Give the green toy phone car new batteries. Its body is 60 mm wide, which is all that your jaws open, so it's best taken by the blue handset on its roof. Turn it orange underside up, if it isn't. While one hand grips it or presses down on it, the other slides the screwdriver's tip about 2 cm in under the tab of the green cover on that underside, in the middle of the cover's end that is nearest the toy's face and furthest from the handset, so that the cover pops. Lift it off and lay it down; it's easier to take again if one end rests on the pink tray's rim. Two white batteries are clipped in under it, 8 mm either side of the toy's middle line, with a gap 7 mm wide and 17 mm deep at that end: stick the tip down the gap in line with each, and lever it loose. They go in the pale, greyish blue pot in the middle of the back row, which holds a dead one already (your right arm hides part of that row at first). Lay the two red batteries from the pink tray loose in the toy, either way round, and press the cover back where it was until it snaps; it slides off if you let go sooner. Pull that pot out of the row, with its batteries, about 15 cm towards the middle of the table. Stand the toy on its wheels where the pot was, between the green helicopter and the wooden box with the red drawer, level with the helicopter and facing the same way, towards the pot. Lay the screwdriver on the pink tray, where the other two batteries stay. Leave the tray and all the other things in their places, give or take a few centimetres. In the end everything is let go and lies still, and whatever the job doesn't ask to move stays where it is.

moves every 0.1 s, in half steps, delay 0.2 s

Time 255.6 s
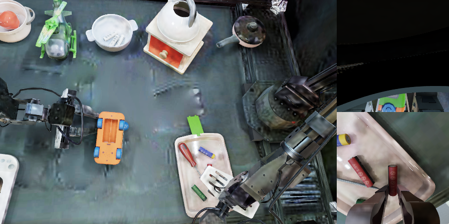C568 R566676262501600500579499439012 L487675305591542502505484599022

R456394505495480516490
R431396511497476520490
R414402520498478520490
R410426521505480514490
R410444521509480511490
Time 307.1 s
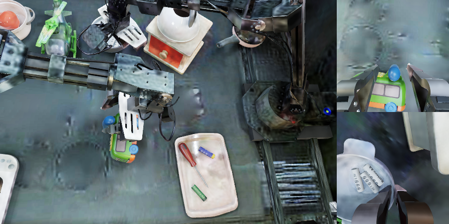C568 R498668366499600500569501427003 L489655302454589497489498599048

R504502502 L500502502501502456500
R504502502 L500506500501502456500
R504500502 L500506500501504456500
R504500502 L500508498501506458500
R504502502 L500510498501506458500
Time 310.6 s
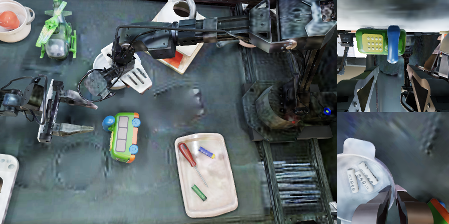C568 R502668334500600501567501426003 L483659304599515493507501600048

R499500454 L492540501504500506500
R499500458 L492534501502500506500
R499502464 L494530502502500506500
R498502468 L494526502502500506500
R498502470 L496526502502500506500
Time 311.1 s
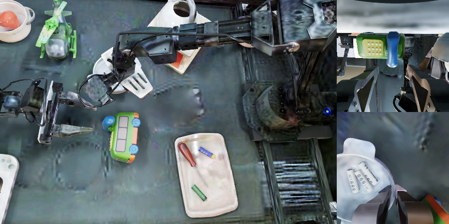C568 R503668331500600501567501426003 L483661304599515493507501600048

R498502470 L496526504502498506500
R498502470 L496526504502498506500
R498502470498496500528 L496520502
R498502470498496500528 L498510500
R496498474498496500519 L498506500
R495498490
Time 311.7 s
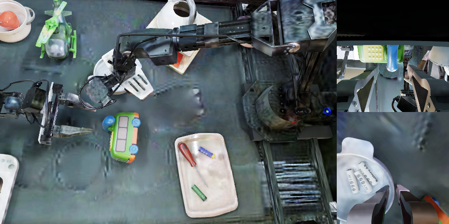C568 R503669328500600500568500427026 L482664305598518493507501600048

R496498502
R494498504
R494498504
R496496502
R498496502
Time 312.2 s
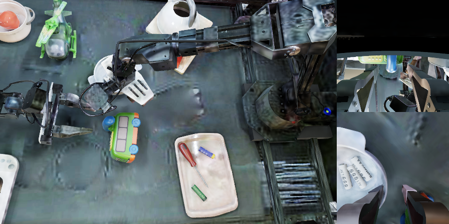C568 R503669327501600500569499428029 L482665305598518494506501600048

R498498502
R498498502
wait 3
R500470502 L518506499500498500500
R502440502 L536512499500494500500
R500444502 L530512496
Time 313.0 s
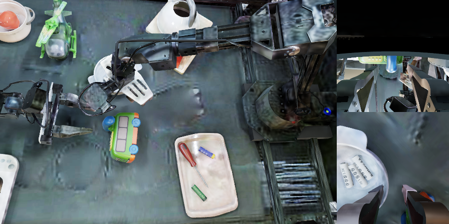C568 R503668327501600500569499428029 L483665305598518494506500600048

R518436497 L525510494
R539430493 L524506496
R541438493 L522504500
R555452490 L520506498
R569460485 L522506498
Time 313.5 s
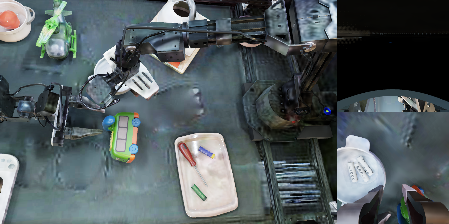C568 R507657326501600500569499427029 L489666305598518497503500600048

R575460484 L522506498
R576462480 L516502497
R580464478 L508500499
R576466480 L504502498
R578466480
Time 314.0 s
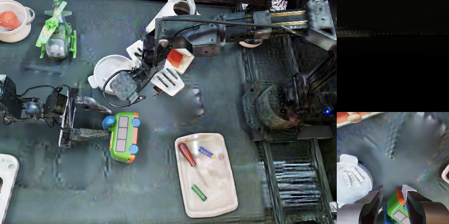C568 R523648324500600500568500427029 L492667305598518497503500600048

R578468482
R576472482
R553484486
R545488487 L500500498500500500482
R543490489 L500498498500500500482
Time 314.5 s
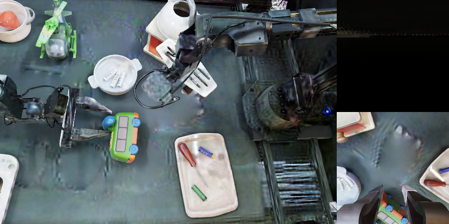C568 R536642322500600500568500427029 L492667305598518497504500600048

R541490489 L500500500500500500490
R535494489
R531496490
R527498492
R525498492
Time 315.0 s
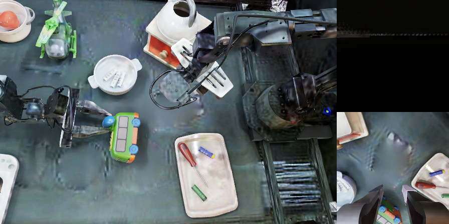C568 R542638321500600500568500427029 L492667304598518497503500600031

R525500492
R525500492
R521502492
R517504493 L500500502500500500470
R512506495 L500500500500500500470
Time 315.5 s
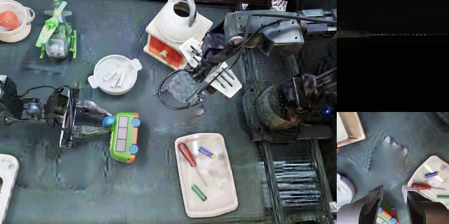C568 R545637320499600500568500427029 L492667304598518497503500600031

R508508495 L500500500500500500480
R508508495 L500500500500500500480
R508508495 L500500502500500500480
R508508495
R506506496
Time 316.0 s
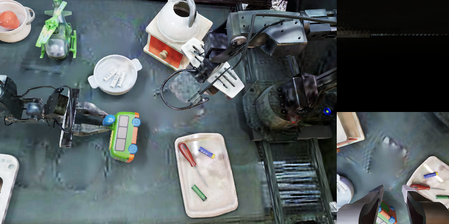C568 R546637320500600500568500427029 L492667304598518496504500600022

R502502498
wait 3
L500494500
L500488500
L500472500
L500456500
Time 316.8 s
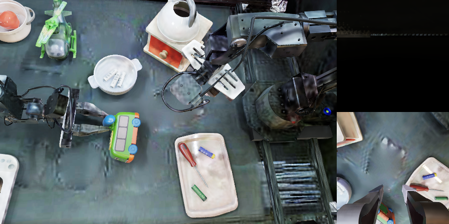C568 R547637320501600500569499427029 L492667304598519496504500600022

L498426506502498500490
L497406512504498502490
L496386526510496503490
L495378538516494505490
L493376544517492507490
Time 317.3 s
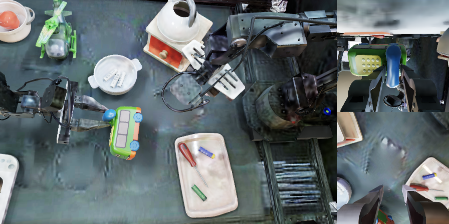C568 R547637320501600500569499427029 L493650306598521498503497600022

L495376546517492509490
L497380560517488513490
L500388576517486517490
L502416584514484523490
L502438586512484525490
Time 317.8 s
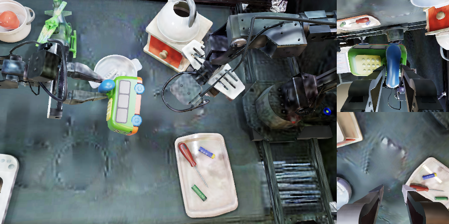C568 R547637320501600500569499427029 L491629317595531507498485599022

L503456568508486521490
L503466570506488521490
L502474576506486525490
L503478566502488520490
L505484571500488522490
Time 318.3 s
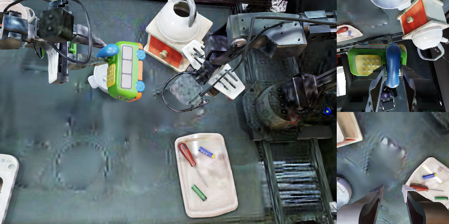C568 R547637320501600500569499427029 L491623333585549519492477597022

L504488575500488526490
L505490565498490522490
L503490568498488524490
L506488575498490526490
L505488565498492522490
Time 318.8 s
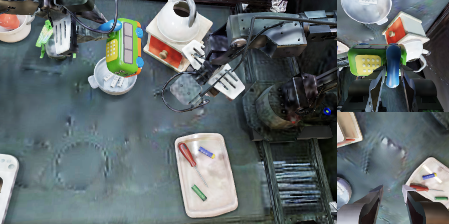C568 R547637320501600500569499427029 L490623347572565525489475596022

L503490570496490524490
L502494574494492530490
L502492558496494522490
L502498556494494524490
L506506557492496529490
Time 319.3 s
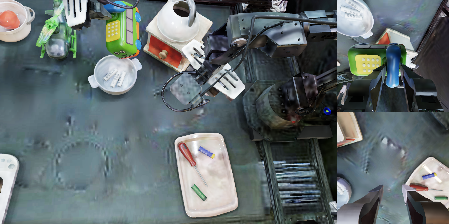C568 R547637320501600500569499427029 L490624362555580526489476596022

L503520560487498535490
L499524564485498537490
L498534556483500537490
L499538546483500535490
L499544536483502535490
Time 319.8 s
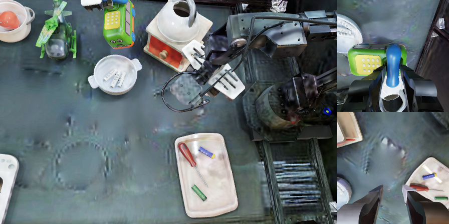C568 R547637320501600500569499427029 L489634375527595517494484599022

L502548532481504535490
L500550532479504533490
L500548530480504531490
L498526522487502519490
L501516516491502511490
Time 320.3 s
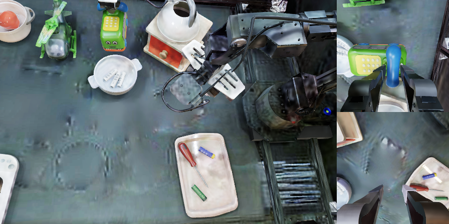C568 R547637320501600500569499427029 L489647381502600502499498600022

L503514512495502508490
L503514508496502506490
L504510506
L504504504
L504500504
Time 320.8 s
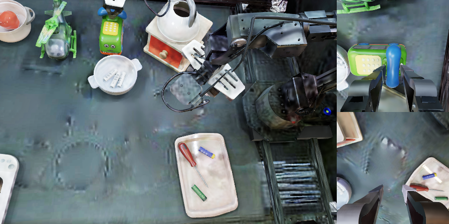C568 R547637320501600500569499427029 L489656383492600496500504600022

L502500504
L500502502
hold
L498498498
L498504498
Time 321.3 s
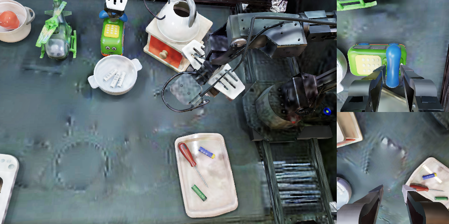C568 R547637320501600500569499427029 L490658384493600497500503600022

L498506500
L498504498
L498504498
L498504498498502500526
L498504498498502500526
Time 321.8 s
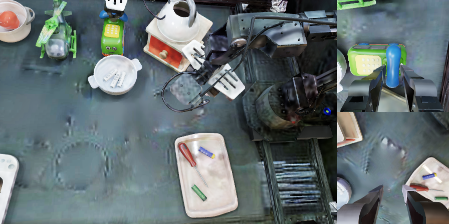C568 R547637320501600500569499427029 L490658384494600498500502600022

L496500498498500500520
L498490500
L498488500
L498492500
L500490500
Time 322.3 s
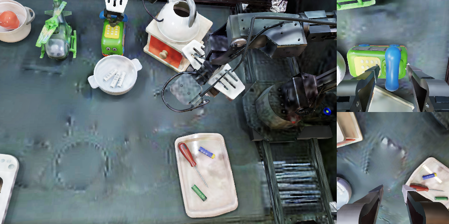C568 R547637320501600500569499427029 L489660384494600496500504600046

L498492500
L500492500
L500492500
L502492500
L504492500
L504492500
L504494500
L502494502
L504496500
hold
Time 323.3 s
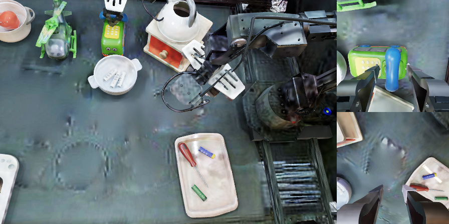C568 R547637320501600500569499427029 L489660384494600496500504600046

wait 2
L500464500
L500430500
L487412487
L472412472
L459436455
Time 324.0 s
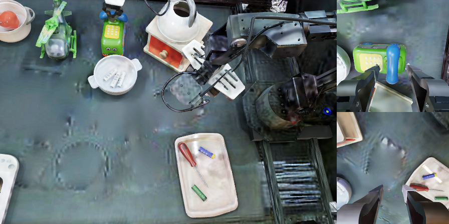C568 R547637320501600500569499427029 L488648383494600497500503600046

L446462444
L445480438
L465494453
L463498453
L454500444
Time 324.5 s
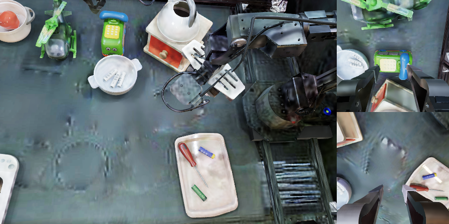C568 R547637320501600500569499427029 L478638375496600498500502600046

L447494438
L463500453
L463504453
L454502446
L448498442
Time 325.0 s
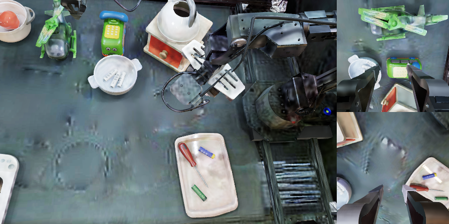C568 R547637320501600500569499427029 L469634365496600498500502600046

L463504455
L469508462
L471512464498500506500
L472510466
L478514470498500506500
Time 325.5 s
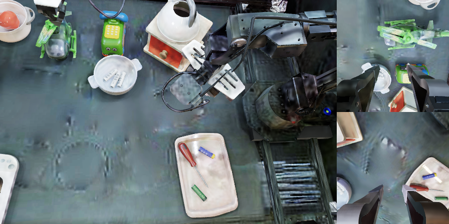C568 R547637320501600500569499427029 L459630356497600498500502600046

L482516477496500506500
L485516481496500506500
L487518481496500506500
L487518481498500506500
L487518481497500508500
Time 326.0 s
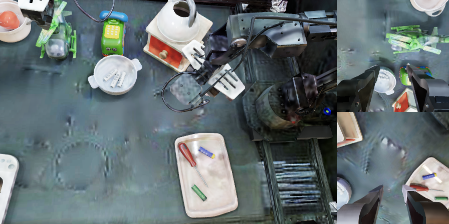C568 R547637320501600500569499427029 L456629352497600498500502600046

L489518483497500508500
L493520487495500508500
L495522492496500506500
L496522496497500508500
L498524496497500508500
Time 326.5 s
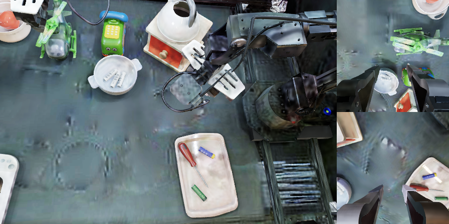C568 R547637320501600500569499427029 L454628350497600498500502600046

L500522496498500506500
L500522496496500506500
L500520498498500506500
L500518498498500506500
L502512498
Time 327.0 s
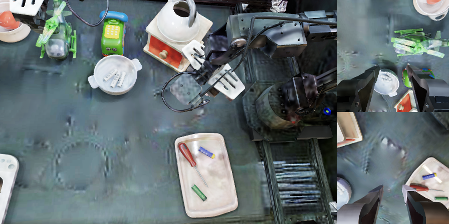C568 R547637320501600500569499427029 L453629350496600498500502600046

L502506500
hold
hold
hold
hold
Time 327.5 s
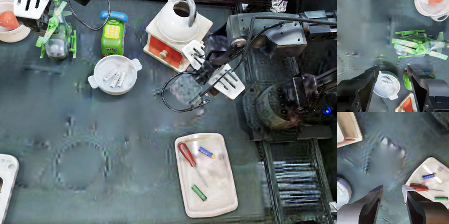C568 R547637320501600500569499427029 L454631349494600497500503600046

hold
hold
hold
hold
hold
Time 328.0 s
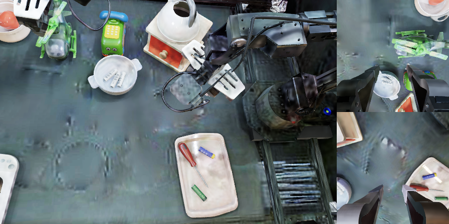C568 R547637320501600500569499427029 L454631349494600497500503600046

hold
hold
hold
hold
hold
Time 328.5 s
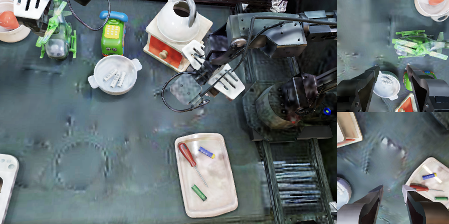C568 R547637320501600500569499427029 L454631349494600497500503600046

done
